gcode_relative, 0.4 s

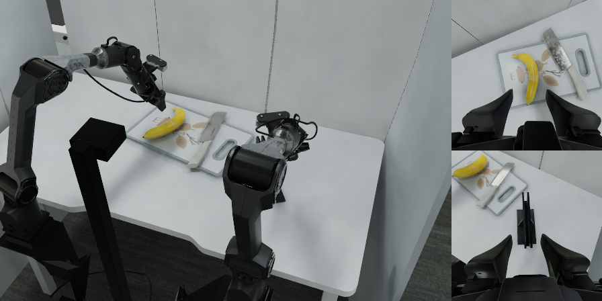R 321 -257 164, 49 27 -83, 51 -86 2, 53. L 462 158 135, 32 -15 -93, -40 -91 1, 64. Camera -589 -472 1029, 69 26 -67, 35 -94 0

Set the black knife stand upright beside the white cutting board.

T1 G91 G1 X-0.6 Y-4.2 Z-0.9 A-0.1 B0.7 C0.4 S53.8
T2 G91 G1 X0.0 Y0.0 Z0.0 A0.0 B0.0 C0.0 S63.9
